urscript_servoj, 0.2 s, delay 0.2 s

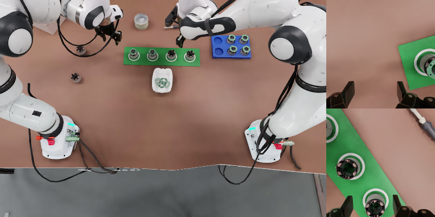R joints 25 27 17 -107 -11 132 -9, 480 -110 114, 2 0 -100, 85 -53 2, 63. L joints -20 13 -8 -130 5 141 -13, 476 290 107, -1 3 -100, -29 -96 -3, 64. Camera -238 3 1142, 31 -1 -95, 2 -100 1
servoj([0.4432, 0.4755, 0.2894, -1.8641, -0.1993, 2.3119, -0.1551]) # right
rq_move(66) # right
servoj([-0.3571, 0.2317, -0.1364, -2.2603, 0.0788, 2.4529, -0.2341]) # left
rq_move(63) # left

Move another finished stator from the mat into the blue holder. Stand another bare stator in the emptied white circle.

servoj([0.6587, 0.7452, 0.2591, -1.4259, -0.1986, 2.1212, 0.2007]) # right
rq_move(64) # right
servoj([-0.1891, 0.1003, -0.0323, -2.4557, -0.0034, 2.5372, -0.0280]) # left
